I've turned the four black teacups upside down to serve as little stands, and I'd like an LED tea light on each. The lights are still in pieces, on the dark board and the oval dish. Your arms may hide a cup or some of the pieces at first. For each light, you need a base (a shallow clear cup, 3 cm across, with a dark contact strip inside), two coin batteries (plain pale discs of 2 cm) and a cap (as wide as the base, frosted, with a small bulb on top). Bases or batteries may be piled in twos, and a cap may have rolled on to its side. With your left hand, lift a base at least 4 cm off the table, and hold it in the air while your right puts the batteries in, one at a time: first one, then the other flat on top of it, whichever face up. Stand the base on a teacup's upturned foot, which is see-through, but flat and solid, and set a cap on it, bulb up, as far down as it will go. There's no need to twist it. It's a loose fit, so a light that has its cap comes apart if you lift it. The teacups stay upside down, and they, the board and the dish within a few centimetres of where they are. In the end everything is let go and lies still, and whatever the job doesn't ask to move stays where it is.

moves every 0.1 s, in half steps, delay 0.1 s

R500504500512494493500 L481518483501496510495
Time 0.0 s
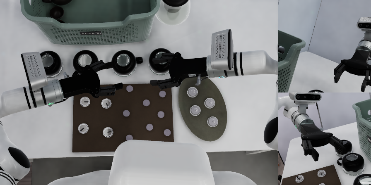C576 R509720320409540504512518598058e571665270 L486717317593521531536473411059e436672254

R502508498523488485500 L464536468501492520495
R500506496517490489500 L472534466499494516500
R498506494515492491500 L472532466501494514492
R500508496519490489500 L462538461503492520493
R500510494519488489500 L457546455500492524500
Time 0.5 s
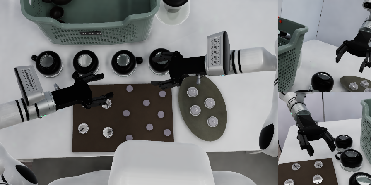C576 R509721320412548504505502600058e569667268 L478724310587533537545480413050e439675246

R500506498511492493500 L474530470499494514500e501508454
R500504498511492493495e513504489 L472530470499494514493e499506452
R500506498517490489495e515506487 L456538465503490520493
R506506502519492489500 L453544457502490524500
R504506500512494493500 L474530468501494514500
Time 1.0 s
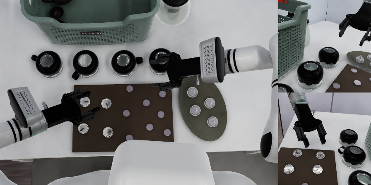C576 R509722319417555503495488599054e570668266 L468733301577547543553490416042e442677233

R502506498513490491500 L470530472501492514494
R502508500519486487500 L462536465503490520494
R500506500519486487500 L460536463501490518500
R502508498519484485500e520500495 L479520481499494508500
R502510498523478483500e526498496 L496504496
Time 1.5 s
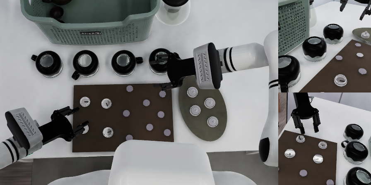C576 R510723319422562503485476596054e569669265 L460741294567557548559499419036e443677222

R510508503525478482495 Le481494479
R508510503527478482495 Le478492474
R504510500525476482495 L492502497
R502512498523474481500e520492507 L494502500
R502508500523472481500e525488514
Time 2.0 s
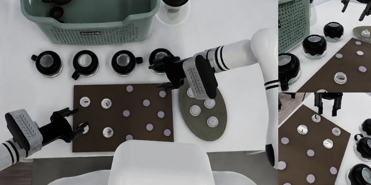C576 R510727318433574502458459581048e573668265 L460742293566558548559500419036e440676219

R508506505523474481500 Le474492476
R506506504521472481500 Le470490472
R504508502521470481500 L490504495
R504508502521470481495e515482523
R502508502519470481495e516480527 L504500498
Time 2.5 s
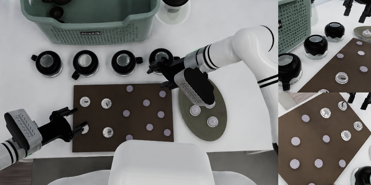C576 R511729318446584502432455558047e575666268 L459742293566557549559500420036e437675216

R506504506517470483495 Le473488480
R504504506517468481500 Le467488478
R504508502515468481500 L494502498
R502508502515466481500
R504508502513466481500 L504500498
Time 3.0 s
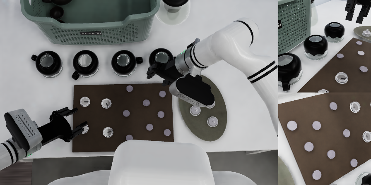C576 R512731318458591501414460532041e576662274 L459742293566557549559500420036e434674214

R504506502513466483500e494474532 L504498500e475490484
R504508500511466483495e494472532 Le471488484
R504506504511466483495 L494500498
R502504504509466483495
R502506502509466481500
